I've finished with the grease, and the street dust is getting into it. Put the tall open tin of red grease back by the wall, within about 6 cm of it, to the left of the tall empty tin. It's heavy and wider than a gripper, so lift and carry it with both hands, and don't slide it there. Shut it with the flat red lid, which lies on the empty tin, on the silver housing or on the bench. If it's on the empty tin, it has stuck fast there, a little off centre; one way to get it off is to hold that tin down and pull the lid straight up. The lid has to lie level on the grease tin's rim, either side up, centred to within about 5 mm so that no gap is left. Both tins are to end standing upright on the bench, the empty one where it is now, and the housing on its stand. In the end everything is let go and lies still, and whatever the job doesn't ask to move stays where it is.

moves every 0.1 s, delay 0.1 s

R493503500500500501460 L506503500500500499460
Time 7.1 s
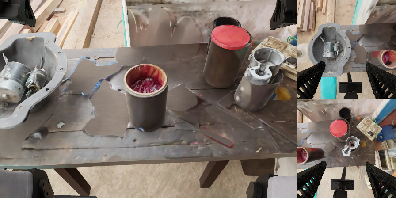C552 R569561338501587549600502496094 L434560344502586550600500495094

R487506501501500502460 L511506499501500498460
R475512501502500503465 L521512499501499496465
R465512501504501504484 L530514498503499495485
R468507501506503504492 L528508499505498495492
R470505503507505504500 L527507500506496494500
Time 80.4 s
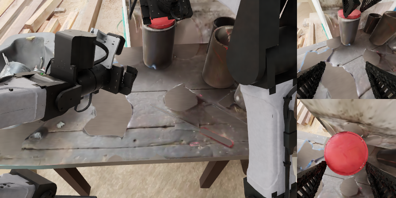C552 R510596399488584553597499523093 L482604357538552577589501455094

R502500495
R502498492
R504489485
R505475479
R507461472
R508447467
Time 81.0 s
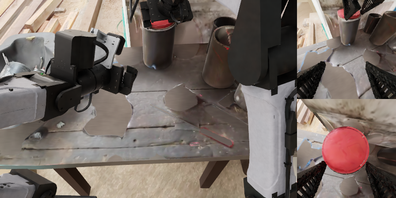C552 R510597397489585551597499523093 L482604357538552577589501455094

R507445468
R505448472
R504460480
R503471485
R503478487
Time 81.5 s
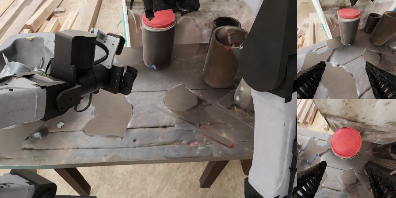C552 R512586391488585551597499523093 L482604357538552577589501455094

R502478490
R502477491
R502476492
R501477493503500501500
R501482495
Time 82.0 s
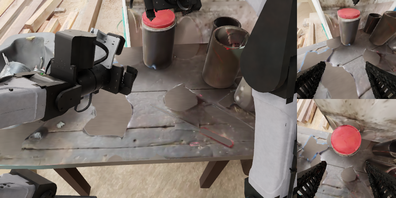C552 R512584389489586551597499523093 L482604357538552577589501455094

R501491497
hold
R500506501
R499506502
R499505502
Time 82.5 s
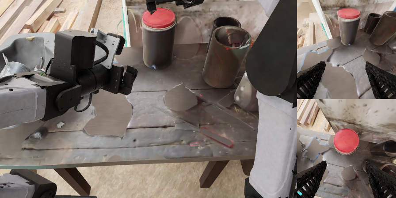C552 R513579387488584553597499523093 L482604357538552577589501455094

R499505502
R499505502
R499505502
R499505502
R499505502
R499505502
R499505502
R499504502
R499504502
R499502501
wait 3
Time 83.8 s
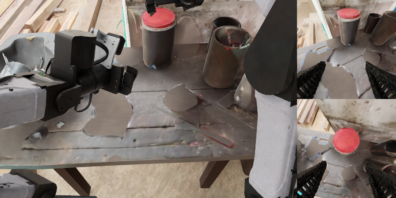C552 R512580388488585552597499523093 L482604357538552577589501455094

R499503505
R498508509
R496516517
R495522523
R496517520
R497514520
R498509519503500501500
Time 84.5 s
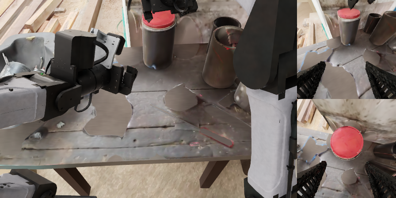C552 R511588392489586550597499523093 L482604357538552577589501455094

R498508520503500501500
R498507516
R499508513
R500506511
R500506511
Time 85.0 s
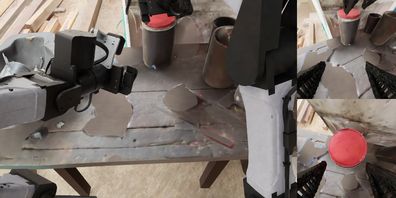C552 R509592396489586551597499523093 L482604357538552577589501455094

R501505509
R502507507
R502508506
R502509505
R503512503
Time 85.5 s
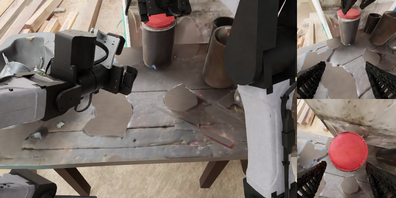C552 R508592398488584553597499523093 L482604357538552577589501455094

R504515502
R504515501
R504512501
R504511501
R504511500
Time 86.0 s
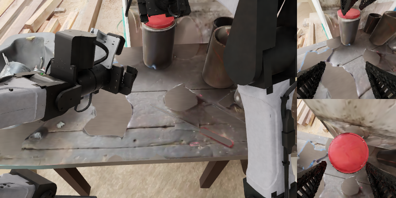C552 R508593399488584553597499523093 L482604357538552577589501455094

R504511500
R504511500
R504510500
R504506501
R503505499
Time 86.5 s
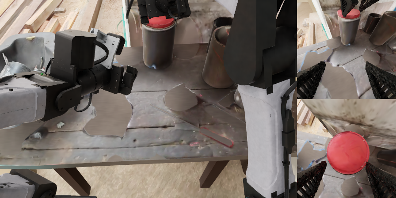C552 R509595399489584553597499523093 L482604357538552577589501455094

R501503498
hold
hold
hold
hold
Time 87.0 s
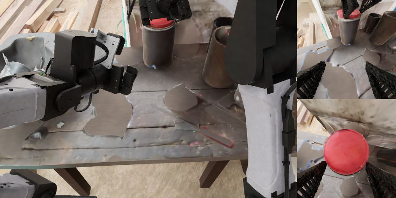C552 R509596399489585552597498523093 L482604357538552577589501455094

R499500500
R499500501
R499500502
R499501502
R499501503
R499500503
R499499503
R499498503
R499497503501500501495
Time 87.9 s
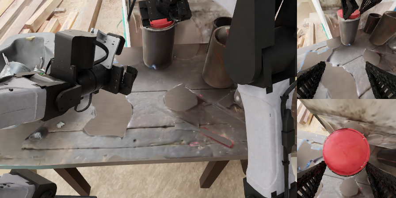C552 R509597399489585552597498523093 L482604357538552577589501455094

R499497503501500501495
R499498503501500501495
R499498503
R499498503
R499499502
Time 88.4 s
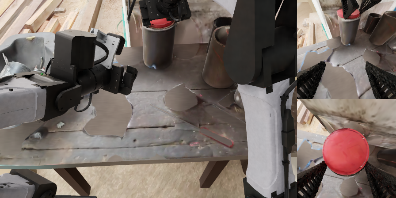C552 R509597399489585552597498523091 L482604357538552577589501455094

hold
R500499501501500500495
R500499501501500500506
hold
hold
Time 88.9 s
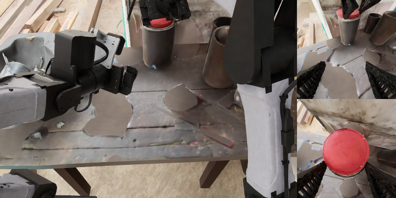C552 R509597400489585552597499523090 L482604357538552577589501455094

hold
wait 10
R500499498
R501499497
R501499495
R502498493
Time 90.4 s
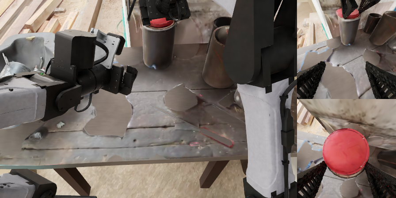C552 R509597400488584553597499523090 L482604357538552577589501455094

R502499491
R503499489
R503500489
R503500488497500499500
R503500488496500499500
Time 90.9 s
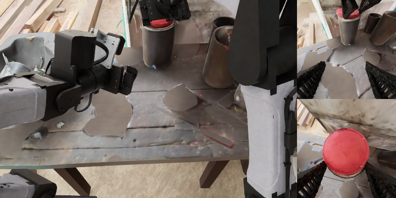C552 R509597400487583555597499524090 L482604357538552577589501455094

R503500488496500499500
R503500488496500499500
R503500488496500499500
R503500488496500499500
R503500488496500499500
R503500489496500499500
R503500491497500499500
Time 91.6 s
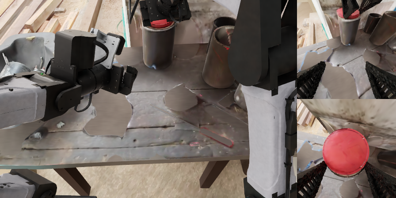C552 R509597399488583554597499524090 L482604357538552577589501455094

R502500493
R501498497
hold
R499498501501500500507
R498495505503500501500
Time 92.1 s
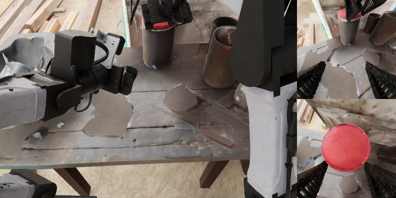C552 R511598396489586550597498524087 L482604357538552577589501455094

R497494506503500501500
R500500500500500500500
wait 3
R500500500500500500514
R500500500500500500508
R500500500500500500505
hold
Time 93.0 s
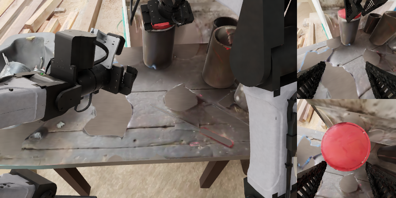C552 R511598395489586550597498524093 L482604357538552577589501455094

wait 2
R501499496
R502499492
R503489487
R503475485
R503457485503500501500
